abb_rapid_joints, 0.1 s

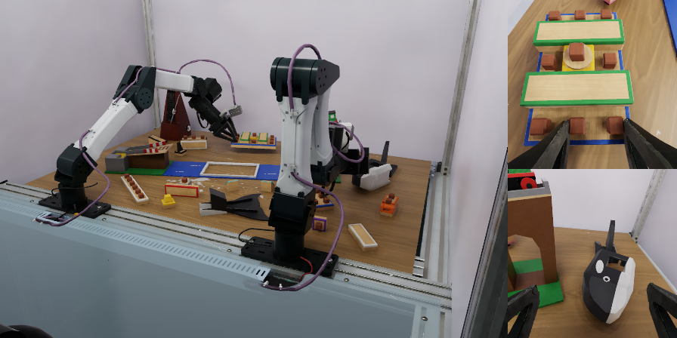R joints -5 91 12 69 1 -8, 369 -342 112, 98 -11 -16, -9 -99 14, 89. L joints -10 147 132 -49 36 51, 560 108 58, 24 -65 -72, -94 -35 0, 45. Camera -722 -550 503, 85 38 -37, 41 -91 0
T_ROB_R: MoveAbsJ [-5.3,91.0,12.5,69.4,0.7,-7.7], vmax, fine, tool0;
T_ROB_R: g_MoveTo 89.4;
T_ROB_L: MoveAbsJ [-9.6,147.0,132.2,-49.2,36.3,51.2], vmax, fine, tool0;
T_ROB_L: g_MoveTo 45.1;

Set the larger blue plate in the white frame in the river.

T_ROB_L: MoveAbsJ [-9.6,146.1,131.6,-48.6,36.8,51.3], vmax, fine, tool0;
T_ROB_L: g_MoveTo 31.9;
